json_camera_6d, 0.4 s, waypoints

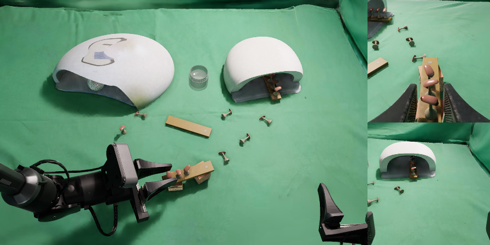R 283 110 547, -5 -68 73, 100 -8 -1, 100. L -32 103 653, 91 -15 39, 34 82 -47, 23. Camera 681, 0 -50 -86
{"right": {"position": [0.283, 0.110, 0.547], "rotation": [-0.065, -0.730, -0.680, 0.997, -0.079, -0.011], "gripper": 0.100}, "left": {"position": [-0.032, 0.103, 0.653], "rotation": [0.246, -0.555, -0.795, 0.336, 0.818, -0.467], "gripper": 0.023}}

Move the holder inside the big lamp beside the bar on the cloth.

{"right": {"position": [0.283, 0.110, 0.547], "rotation": [-0.066, -0.730, -0.680, 0.997, -0.079, -0.012], "gripper": 0.100}, "left": {"position": [-0.037, 0.078, 0.635], "rotation": [0.314, -0.580, -0.752, 0.403, 0.798, -0.448], "gripper": 0.023}}
